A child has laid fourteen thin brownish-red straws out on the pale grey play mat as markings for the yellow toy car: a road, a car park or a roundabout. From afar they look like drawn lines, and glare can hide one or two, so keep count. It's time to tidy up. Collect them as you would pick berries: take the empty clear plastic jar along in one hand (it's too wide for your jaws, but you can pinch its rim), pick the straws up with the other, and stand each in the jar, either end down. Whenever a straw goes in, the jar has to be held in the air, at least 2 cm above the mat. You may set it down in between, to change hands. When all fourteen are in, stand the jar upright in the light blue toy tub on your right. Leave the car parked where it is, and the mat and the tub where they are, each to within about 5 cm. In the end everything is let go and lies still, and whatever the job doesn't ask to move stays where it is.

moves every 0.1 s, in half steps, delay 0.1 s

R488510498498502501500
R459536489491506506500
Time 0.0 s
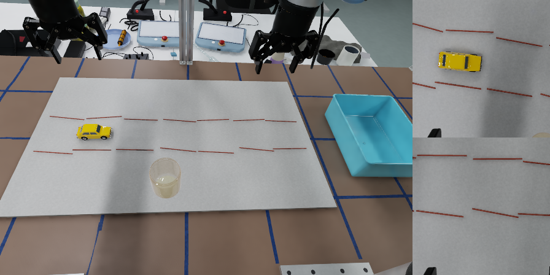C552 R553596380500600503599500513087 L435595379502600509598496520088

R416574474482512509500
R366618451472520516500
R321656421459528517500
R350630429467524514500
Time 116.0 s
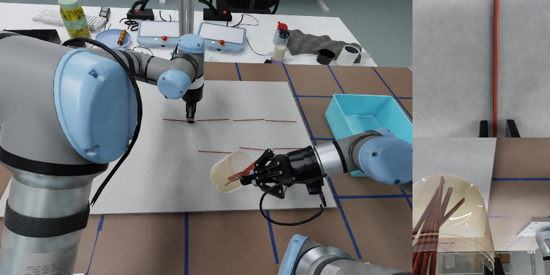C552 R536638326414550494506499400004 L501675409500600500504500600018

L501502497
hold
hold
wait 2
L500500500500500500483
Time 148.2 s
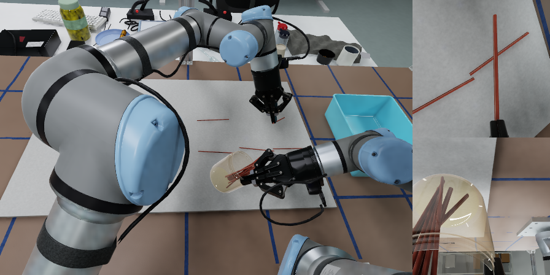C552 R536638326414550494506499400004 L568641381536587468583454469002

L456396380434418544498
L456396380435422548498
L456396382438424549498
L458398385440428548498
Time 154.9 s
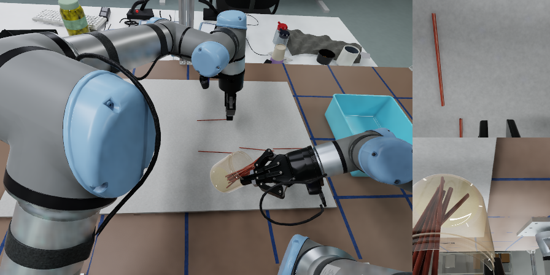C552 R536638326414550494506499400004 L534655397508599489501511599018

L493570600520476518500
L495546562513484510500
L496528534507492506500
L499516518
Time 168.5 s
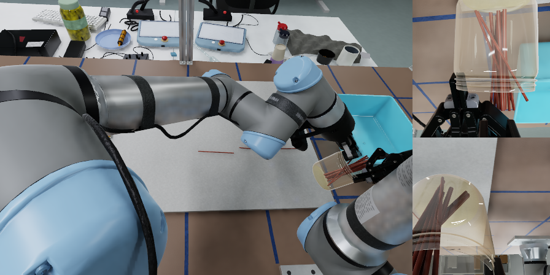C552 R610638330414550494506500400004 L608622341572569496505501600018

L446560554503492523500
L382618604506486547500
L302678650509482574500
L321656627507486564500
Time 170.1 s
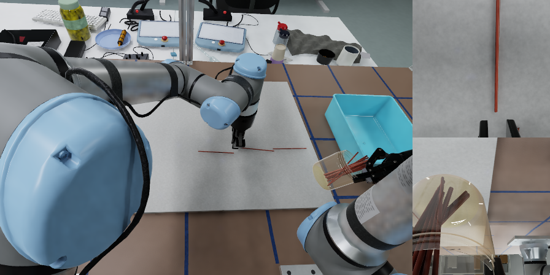C552 R610638330414550494506500400004 L538664374502600501500499600018

L487510499
L491508499
L496506500
L497504499
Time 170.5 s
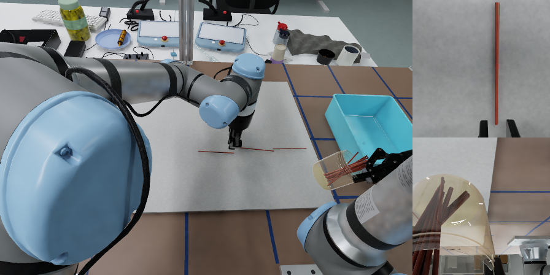C552 R610638330414550494506500400004 L536665374500600500501500600018

hold
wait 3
L508520503
L520560507
L526580507
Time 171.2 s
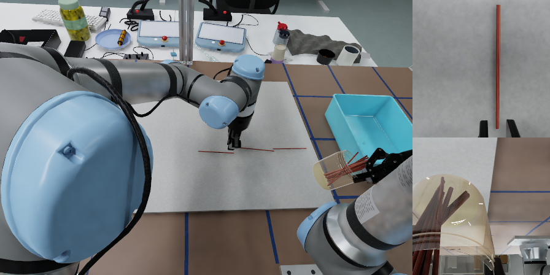C552 R610638330414550494506500400004 L536666374499600500501500600018

L523570504
L518550501
L511528500
L506514500
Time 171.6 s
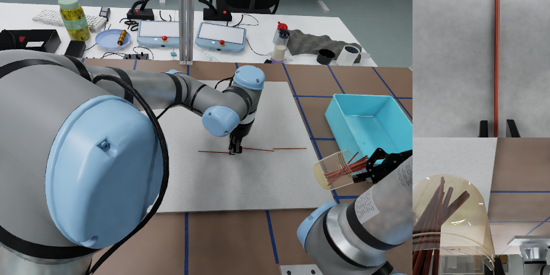C552 R610638330414550494506500400004 L538675374500600500501500600018

L504506498
L502504499
hold
hold
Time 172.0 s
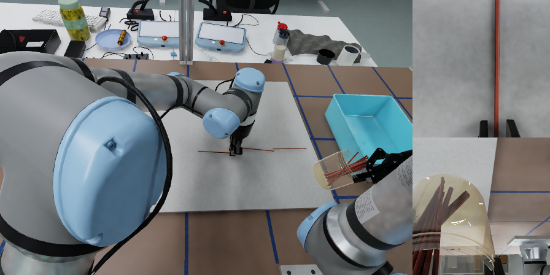C552 R610638330414550494506500400004 L539676374500600500501500600018

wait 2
L500500500500498500483
L500500500500500500483
L500500500500498500483
hold
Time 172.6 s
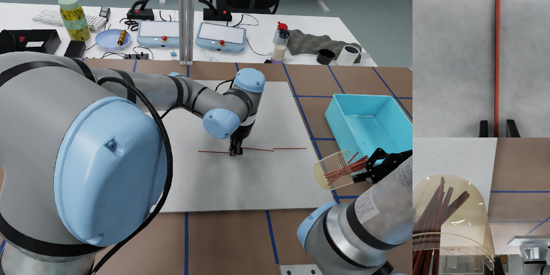C552 R610638330414550494506500400004 L539676374500600500501500600015

L500500500500500500489
hold
L500488500
L500478500
L500478500
L500478500
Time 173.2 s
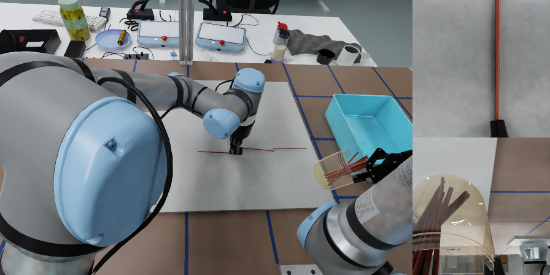C552 R610638330414550494506500400004 L539676374500600500500500600002

L501482502
L501486502
L501490502
L501492502
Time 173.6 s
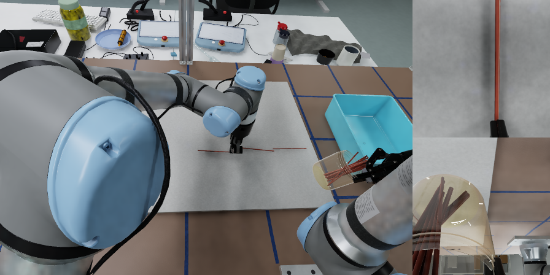C552 R610638330414550494506500400004 L539674374499600500500500600002

L501492502
L501494502
hold
hold
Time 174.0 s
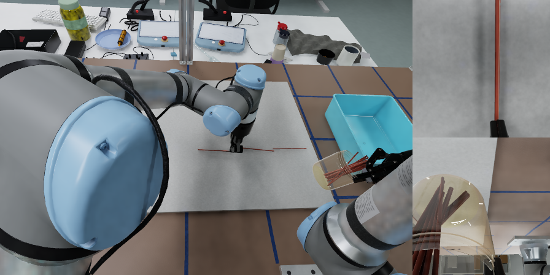C552 R610638330414550494506500400004 L539673374500600500501500600002

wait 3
L524492501501498493498
L592460504507494475498
L690408500513488447499
L794336484516488416498
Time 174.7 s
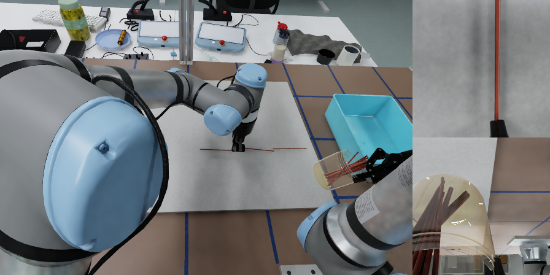C552 R610638330414550494506500400004 L543671375503600501500499600002

L758352482513490426498
L695386481508494445499
L731338452504498431498
L675374457502500447498
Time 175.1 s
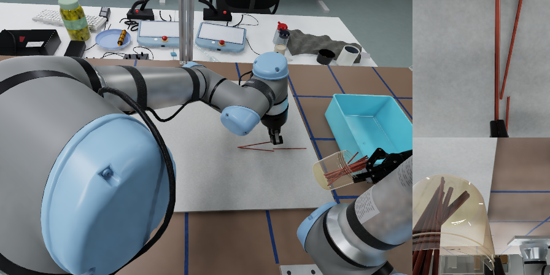C552 R610638330414550494506500400004 L573654373532594508494494600002

L740296416501506422499
L686334427499506438498
L722272382495514420498
L665322401495512439498
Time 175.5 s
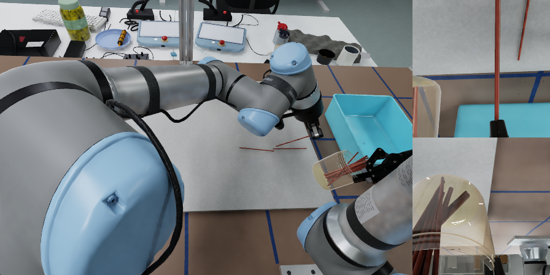C552 R610638330414550494506500400004 L598634366557582508493495600002

L676282364494520431498
L624338391494516448498
L619326374492522447498
L592354387493520457498
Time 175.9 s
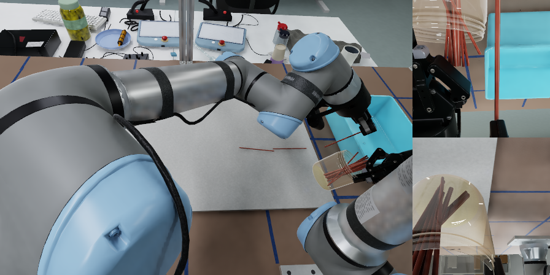C552 R610638330414550494506500400004 L618609352577564502499498600002

L565394415494516470499
L541434442496510480498
L521466468498506490498
L511488485498502494498
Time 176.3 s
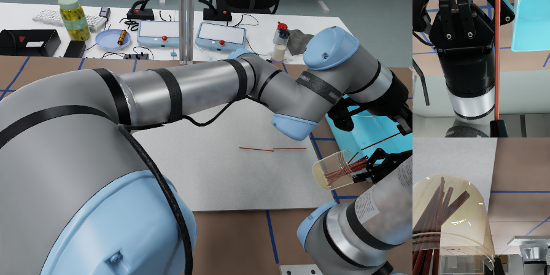C552 R610638330414550494506500400004 L627595342586552496505500600002

L506498493
L503502497
L502504499
L502504499
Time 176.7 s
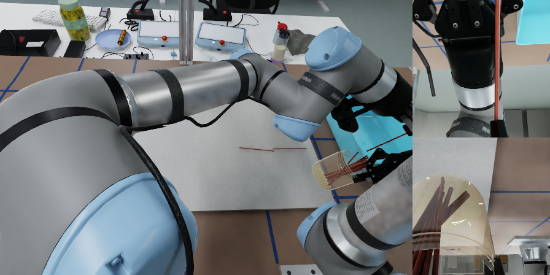C552 R610638330414550494506500400004 L628593340586550495506500600002

L500504500
hold
hold
hold
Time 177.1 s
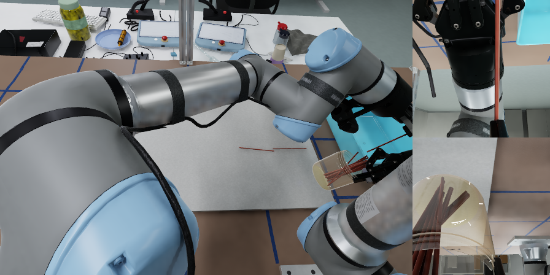C552 R610638330414550494506500400004 L628593340586550495506501600002

L499510503
L495530509500500496498
L488562513500500489498
L480594519500500483498
L465622521497500477499
L451640513498500475498
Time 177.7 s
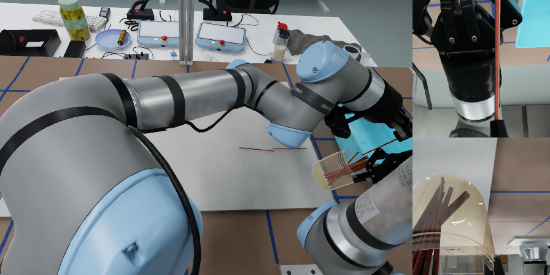C552 R610638330414550494506500400004 L627600341588547495506500600002

L439646505498500473498
L433640495498500475499
L433622488500500478498
L445594488500500483498
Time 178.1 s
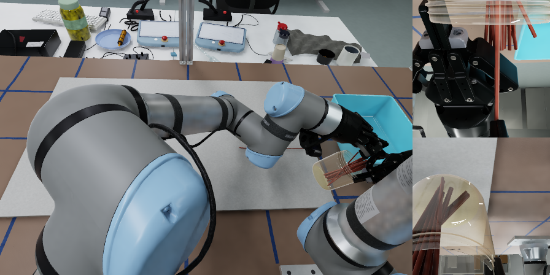C552 R610638330414550494506500400004 L621617342593537494506500600002

L461562490500500489498
L476536495500500494498
L486520497
L493510499
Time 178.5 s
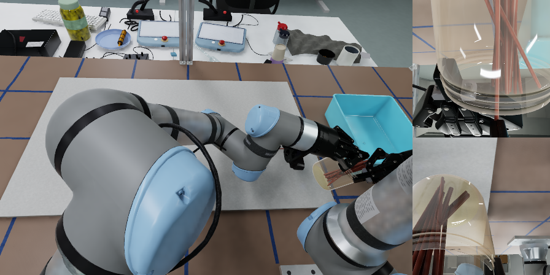C552 R610638330414550494506500400004 L616625341595532494506500600002

L496504500
hold
hold
hold
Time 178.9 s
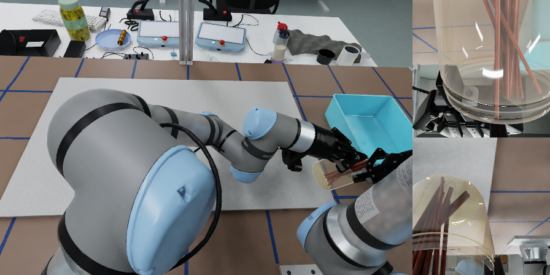C552 R610638330414550494506500400004 L615626341595531494506500600002

hold
L490494502500500517516
L482488503503500533517
L471480503502500549517
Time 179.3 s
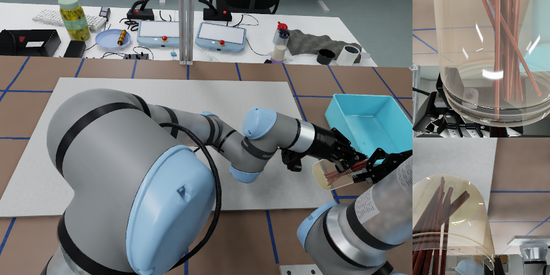C552 R610638330414550494506500400004 L615627341595532494506501600002

L464474502504500559517
L460474497505502565511
L457474496506502567500
L455472497506502569500
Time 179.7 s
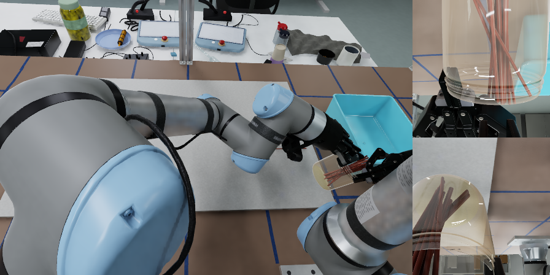C552 R610638330414550494506500400004 L611625342584554495505501600018

L455468497506502569500
L464474497504502552500
L474478495504502535500
L485484495502502521500
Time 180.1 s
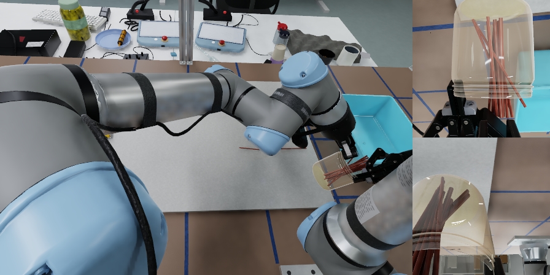C552 R610638330414550494506500400004 L606623342567574496506501600018

L492488497502502510500
L497490499
L499490498
L502492499
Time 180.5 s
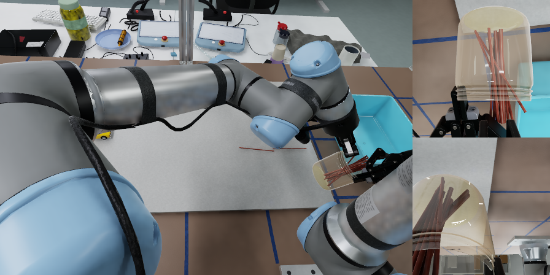C552 R610638330414550494506500400004 L605622342562579496506501600018

L502494499
L502496499
hold
hold
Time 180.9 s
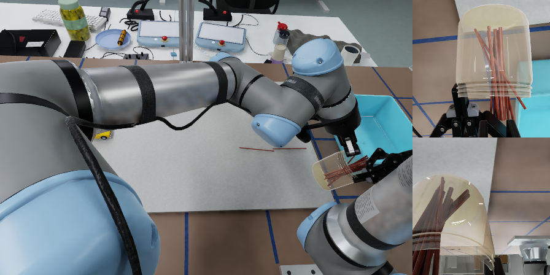C552 R610638330414550494506500400004 L605621342561579496507500600018

hold
hold
L494516513500498504500
L480556547501496519500
L453610592505492539500
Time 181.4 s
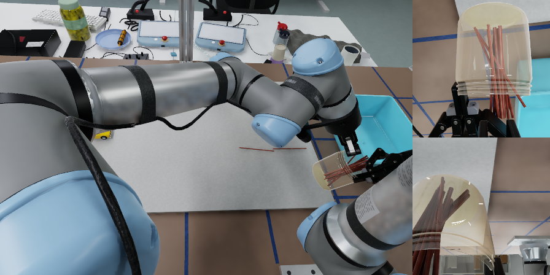C552 R610638330414550494506500400004 L605621342561579496507500600018

L416666640505492561500
L424646621505492554500
L392672639506496567500
L366682643502498575500
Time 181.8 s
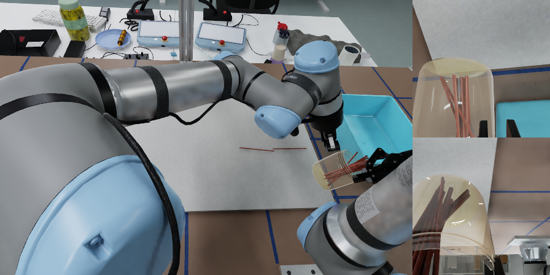C552 R610638330414550494506500400004 L599633353548588499504499600018

L386646613501500562500
L368648612499504567500
L371630596498506564500
L385608579498506553500
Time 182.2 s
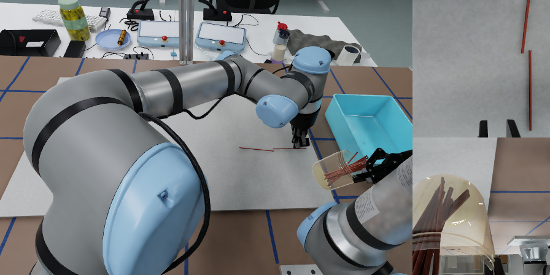C552 R610638330414550494506500400004 L584654370520598501504498600018

L414578554498506538500
L444550533499504524500
L468528517499502513500
L482516509499502507500
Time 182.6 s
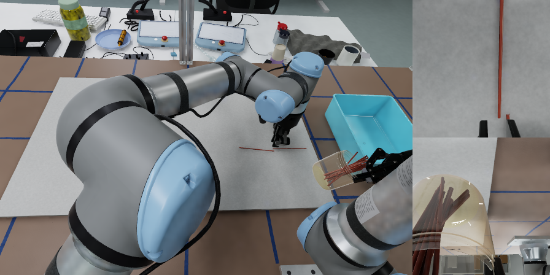C552 R610638330414550494506500400004 L574664377503600500506499600018

L491512504
L494508502
L496508502
L498504501
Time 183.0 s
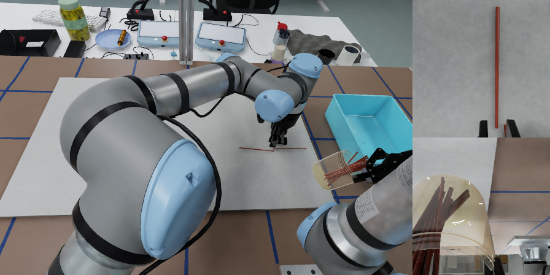C552 R610638330414550494506500400004 L572665378500600500507500600018

hold
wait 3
L501520502
L497560503
L495580504
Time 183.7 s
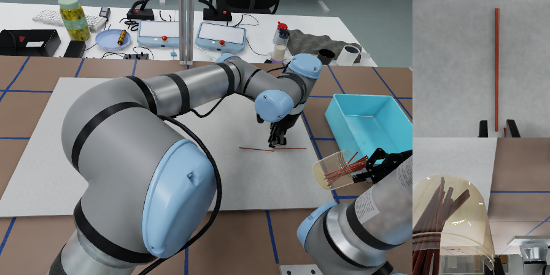C552 R610638330414550494506500400004 L571666378500600500507500600018

L493572503
L494552502
L496530502
L498516501
